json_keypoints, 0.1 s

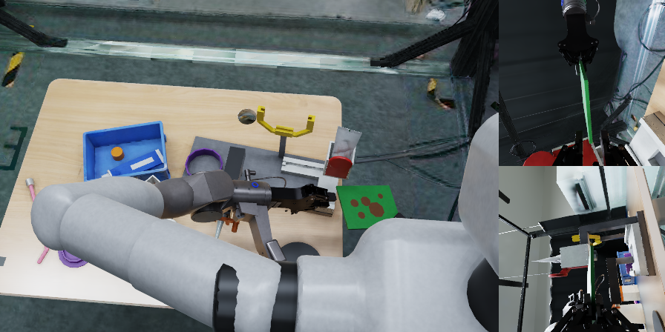R 320 -50 104, 64 75 17, -7 28 -96, 5. L 330 104 149, 20 -91 -37, -5 36 -93, 22. Camera -147 225 1115, 49 4 -87, 8 -100 0
{"right": {"points": [243.9, -140.6, 82.8, 321.1, -53.9, 115.6, 319.3, -46.9, 91.8]}, "left": {"points": [305.9, 213.0, 193.0, 329.2, 111.5, 129.9, 331.2, 96.4, 168.5]}}

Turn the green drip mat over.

{"right": {"points": [243.0, -141.7, 82.1, 320.4, -54.5, 112.5, 319.0, -48.9, 93.4]}, "left": {"points": [294.6, 212.7, 187.0, 318.8, 109.5, 126.8, 321.6, 95.7, 166.3]}}
